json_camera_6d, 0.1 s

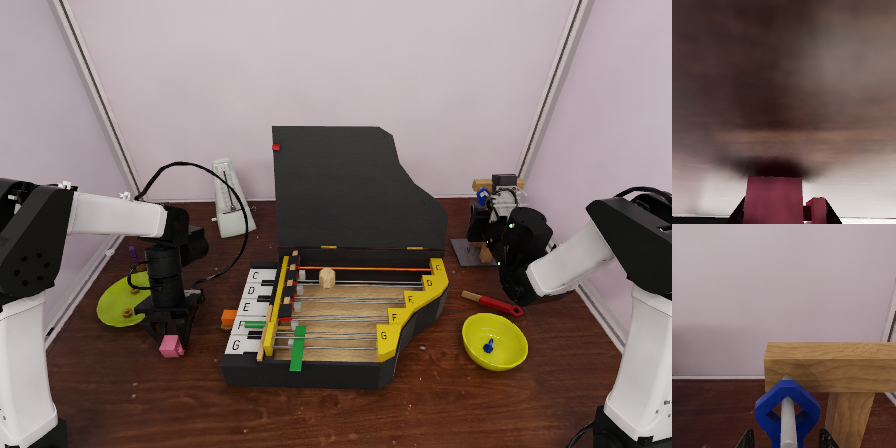R 327 -43 803, -2 -63 77, 100 -2 1, 36. L -313 230 689, 2 98 21, 100 -2 -1, 38. Camera 630, -1 -78 -62
{"right": {"position": [0.327, -0.043, 0.803], "rotation": [-0.009, -0.774, -0.633, 1.000, -0.022, 0.013], "gripper": 0.036}, "left": {"position": [-0.313, 0.230, 0.689], "rotation": [0.005, -0.210, 0.978, 1.000, -0.020, -0.010], "gripper": 0.038}}

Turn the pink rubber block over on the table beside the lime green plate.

{"right": {"position": [0.324, -0.035, 0.793], "rotation": [-0.008, -0.772, -0.635, 1.000, -0.022, 0.013], "gripper": 0.036}, "left": {"position": [-0.314, 0.234, 0.690], "rotation": [-0.008, -0.190, 0.982, 1.000, -0.015, 0.005], "gripper": 0.000}}
